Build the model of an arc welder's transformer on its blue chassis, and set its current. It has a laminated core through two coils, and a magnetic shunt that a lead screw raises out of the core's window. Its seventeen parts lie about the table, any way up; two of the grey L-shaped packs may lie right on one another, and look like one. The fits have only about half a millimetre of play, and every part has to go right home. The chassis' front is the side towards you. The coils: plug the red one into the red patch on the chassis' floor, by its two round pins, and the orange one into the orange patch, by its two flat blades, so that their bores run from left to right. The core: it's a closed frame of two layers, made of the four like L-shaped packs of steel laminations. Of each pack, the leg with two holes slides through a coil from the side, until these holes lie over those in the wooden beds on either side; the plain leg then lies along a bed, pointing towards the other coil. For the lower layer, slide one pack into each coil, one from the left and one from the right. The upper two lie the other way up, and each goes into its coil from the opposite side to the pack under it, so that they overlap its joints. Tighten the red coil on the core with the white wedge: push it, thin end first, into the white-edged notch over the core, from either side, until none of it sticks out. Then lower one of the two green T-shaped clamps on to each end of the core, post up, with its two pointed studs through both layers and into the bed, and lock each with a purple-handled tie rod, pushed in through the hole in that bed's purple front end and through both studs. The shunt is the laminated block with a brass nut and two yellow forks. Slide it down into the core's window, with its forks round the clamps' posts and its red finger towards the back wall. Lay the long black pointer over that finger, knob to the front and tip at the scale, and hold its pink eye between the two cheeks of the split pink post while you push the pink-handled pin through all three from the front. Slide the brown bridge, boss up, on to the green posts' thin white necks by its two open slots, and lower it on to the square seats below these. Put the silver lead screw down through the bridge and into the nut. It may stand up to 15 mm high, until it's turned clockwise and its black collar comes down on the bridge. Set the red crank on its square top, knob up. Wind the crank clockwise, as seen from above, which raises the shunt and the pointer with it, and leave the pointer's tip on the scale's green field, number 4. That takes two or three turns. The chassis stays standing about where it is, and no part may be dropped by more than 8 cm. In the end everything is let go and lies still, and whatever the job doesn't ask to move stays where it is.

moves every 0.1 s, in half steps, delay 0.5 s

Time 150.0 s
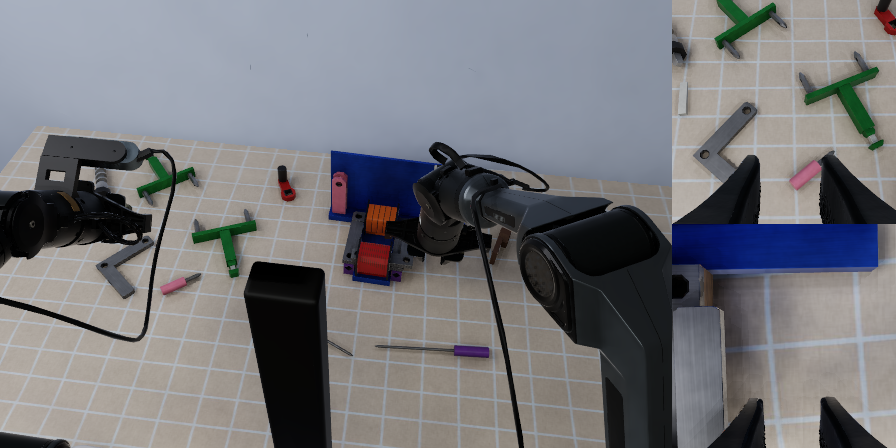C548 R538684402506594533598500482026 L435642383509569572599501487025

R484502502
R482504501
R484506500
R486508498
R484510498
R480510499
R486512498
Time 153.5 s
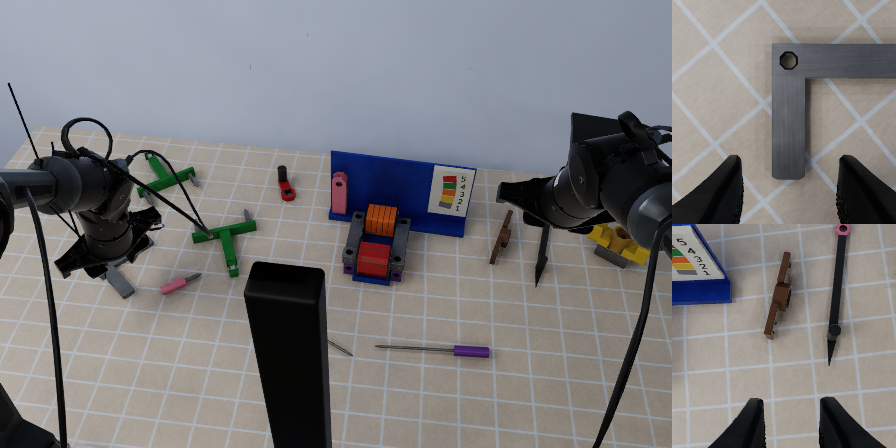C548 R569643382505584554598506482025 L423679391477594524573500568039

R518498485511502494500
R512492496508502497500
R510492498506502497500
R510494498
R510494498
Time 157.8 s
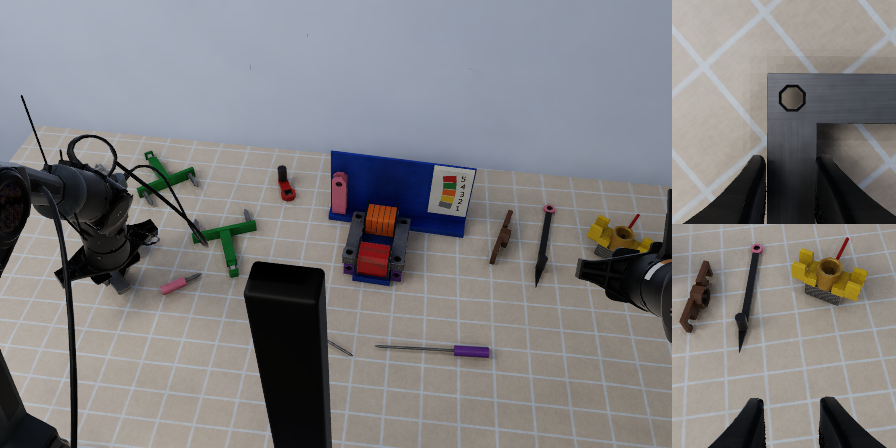C548 R585641361516570569597500477025 L419685393476594524574502567020

L674472550500564498490
L675490546502562498490
L675500546504560497490
L655518549503550495490
L635532552503542495490
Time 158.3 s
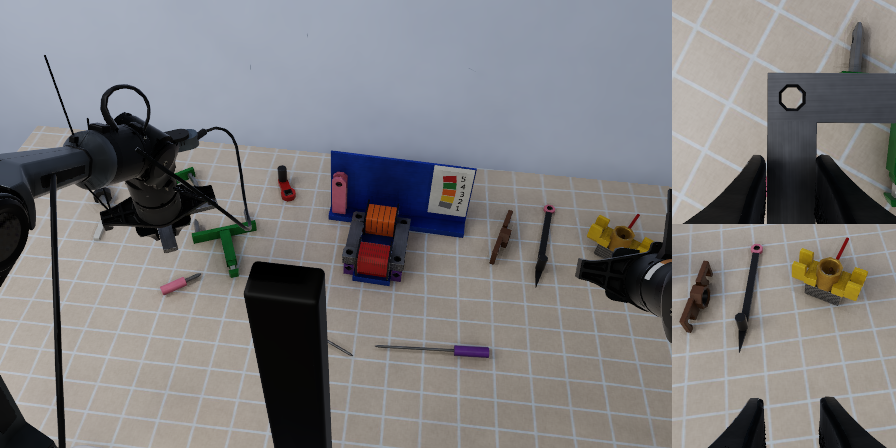C548 R585641361516570569597500477025 L445669401488594532595502532020

L592538547503528495490
L561538541503518495490
L545526528505508495490
L543516520507504493490
L536498513509502493490
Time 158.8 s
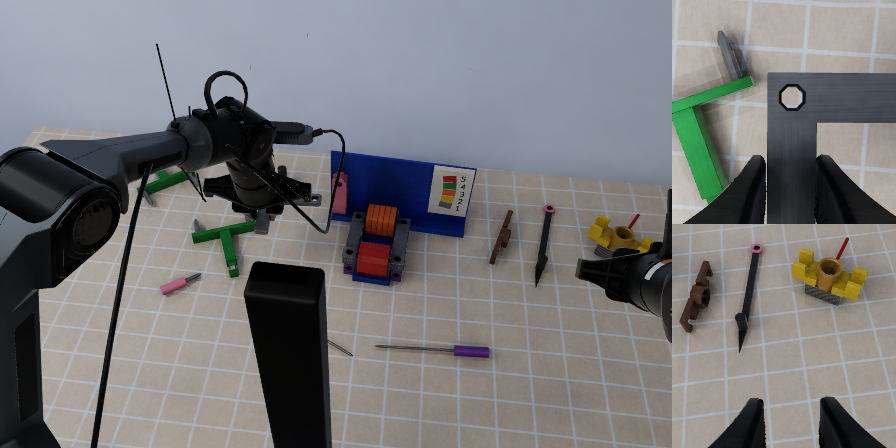C548 R585641361516570569597500477025 L478673411501594533600501492020

L530484512509502493490
L524474513509502493490
L524474511509504493490
L524474511507504493490
L522474511507504493490
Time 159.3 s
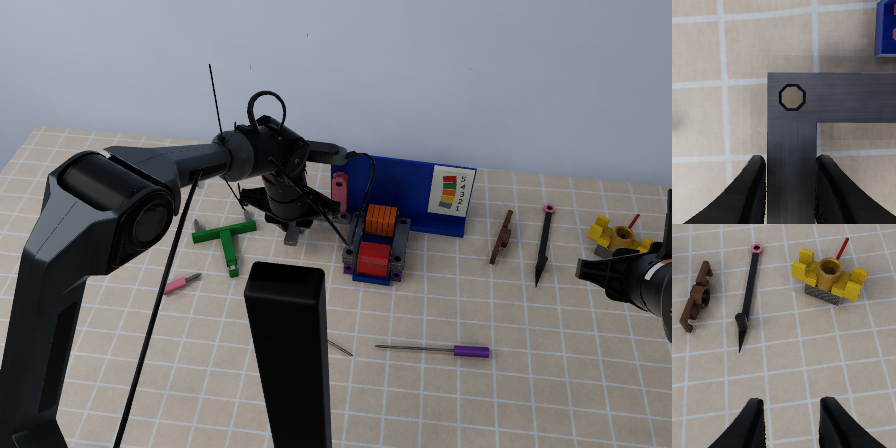C548 R585641361516570569597500477025 L486685415503595530599502483020

L522474511507504495490
L520478509507504495490
L517480507505502495490
L512488502
L496496499
L488500498
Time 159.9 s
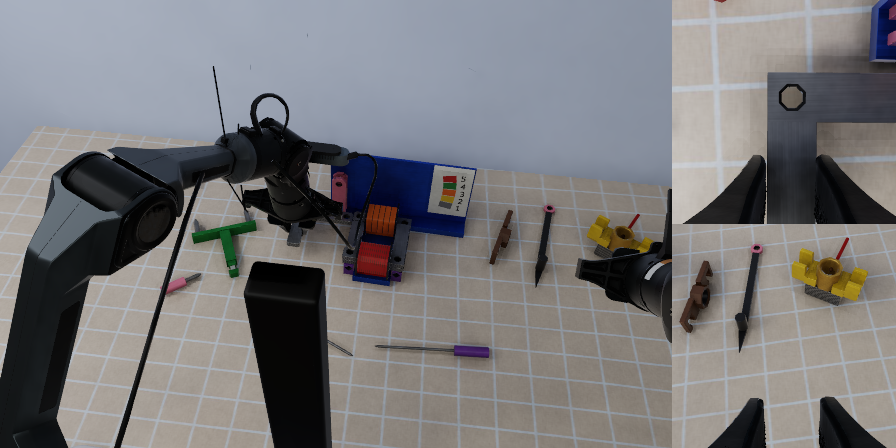C548 R585641361516570569597500477025 L487685416504595531599502484020

L488502498
L490504498
L491504495
L491506497
L491504497
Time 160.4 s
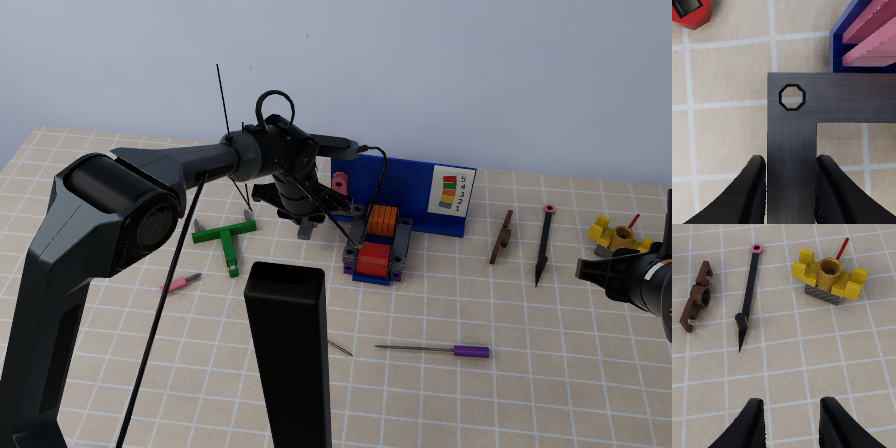C548 R585641361516570569597500477025 L491682417507594535598499482020

L493504497
L496504499
hold
hold
hold
L504504499502502500490
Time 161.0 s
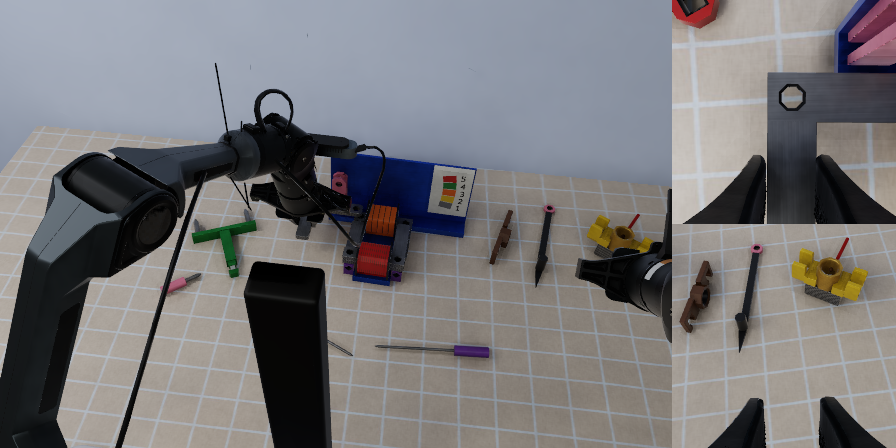C548 R585641361516570569597500477025 L490682417507594534598500482020

L508506499506502497490
L516506500506502497490
L525502502505500495490
L523498505505500495490
L519496507
L515496508
L511498508
L511498508
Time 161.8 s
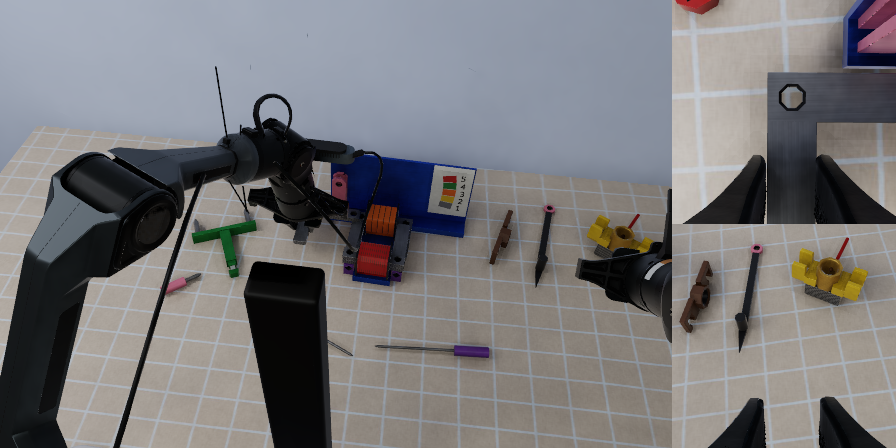C548 R585641361516570569597500477025 L490684416506594533598499482020

L511498508
L511498506
L507500505
L502504502
L502504500
hold
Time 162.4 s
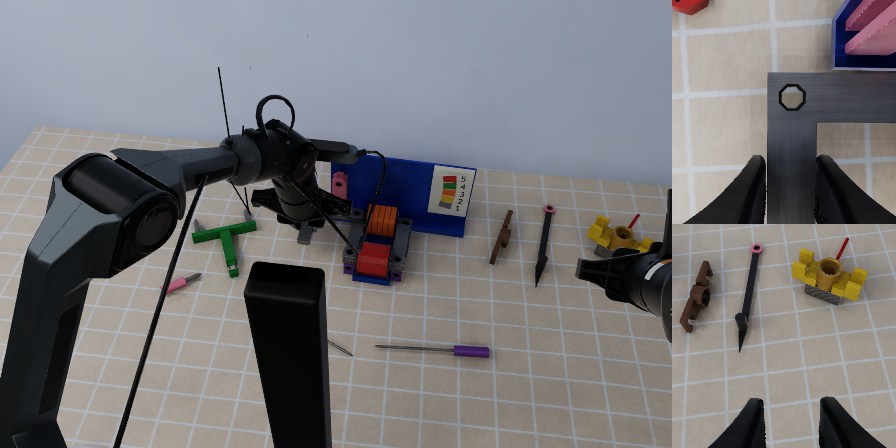C548 R585641361516570569597500477025 L491684416508594534598498483020

hold
hold
L508502497
L513502494
L517500491
